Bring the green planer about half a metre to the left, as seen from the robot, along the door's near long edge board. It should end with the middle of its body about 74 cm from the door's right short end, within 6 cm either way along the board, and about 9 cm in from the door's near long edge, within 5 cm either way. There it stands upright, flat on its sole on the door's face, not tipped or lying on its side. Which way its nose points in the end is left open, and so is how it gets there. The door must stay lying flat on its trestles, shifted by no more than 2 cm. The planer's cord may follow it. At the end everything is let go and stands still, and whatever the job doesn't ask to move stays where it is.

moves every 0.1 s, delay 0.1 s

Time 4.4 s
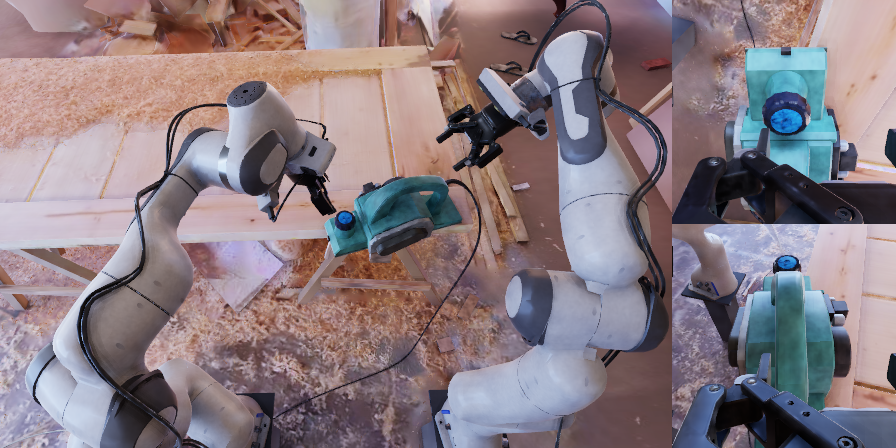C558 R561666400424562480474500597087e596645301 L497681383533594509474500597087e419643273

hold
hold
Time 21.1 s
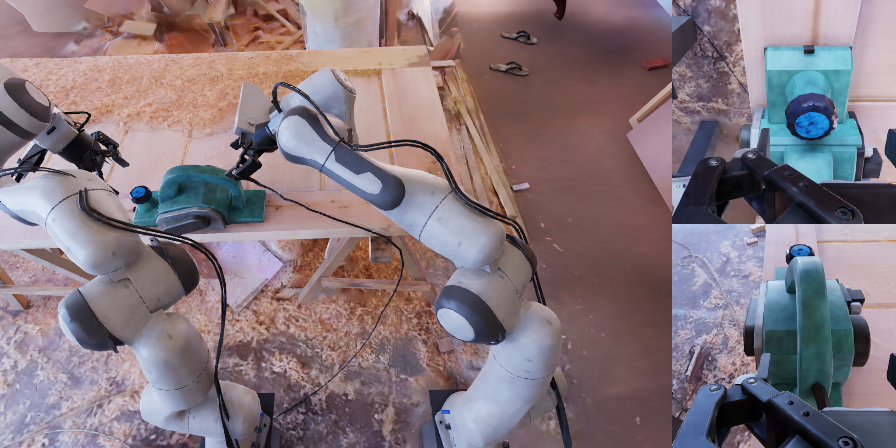C558 R436670403421562499499500600087e566655316 L368685402534594500499500600087e415651313

L502500499
L502500499
L502500499
L502500499
L502500499
L502500499
L502501500
L502501500
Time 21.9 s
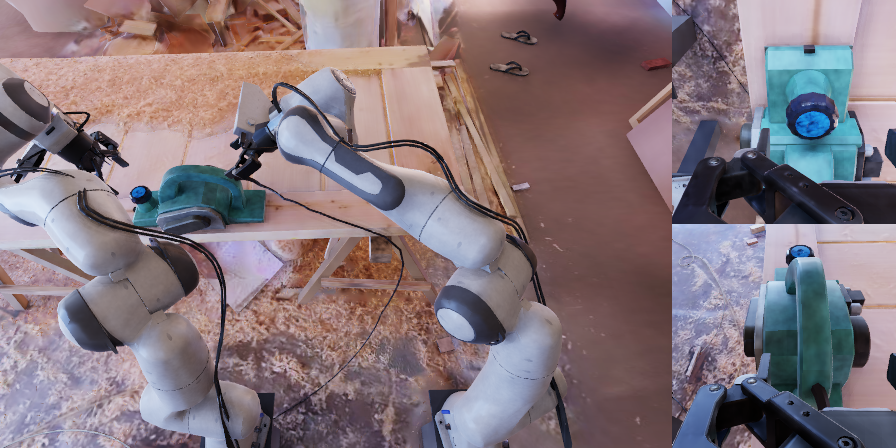C558 R436670403421562499499500600087e566655316 L369685401534594500499500600087e415651313

L502501501
hold
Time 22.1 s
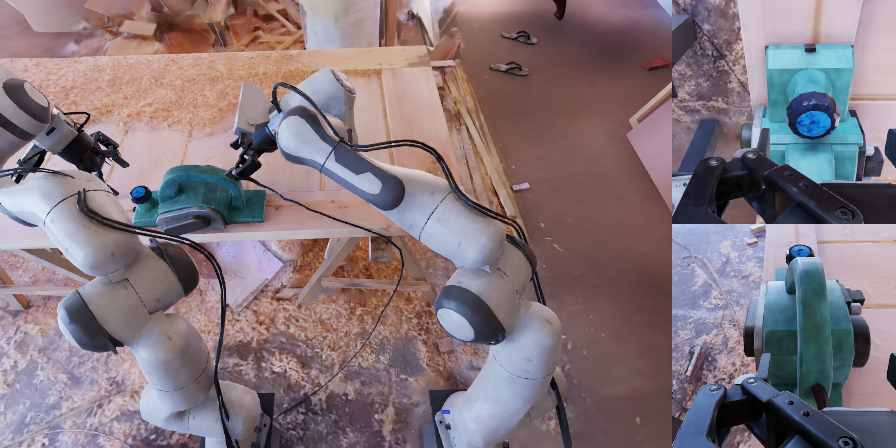C558 R436670403421562499499501600087e565656316 L369685401535594500499500600087e415651313

hold
hold
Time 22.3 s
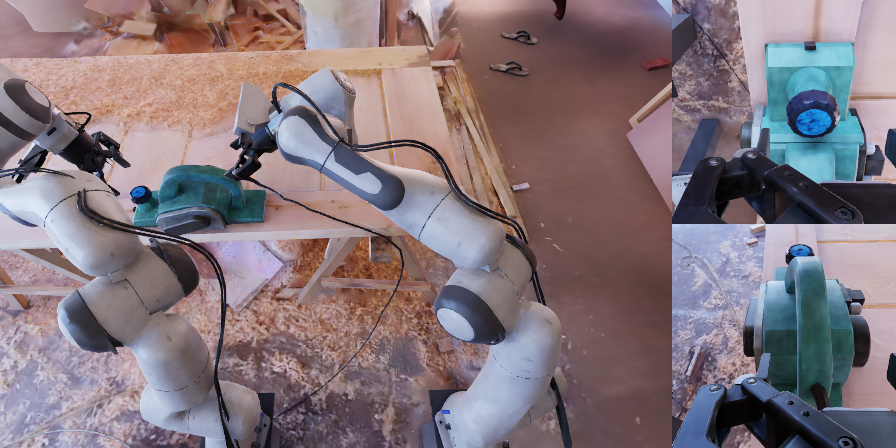C558 R436670403421562499499501600087e565656316 L369685401535594500500500600087e415651313

done
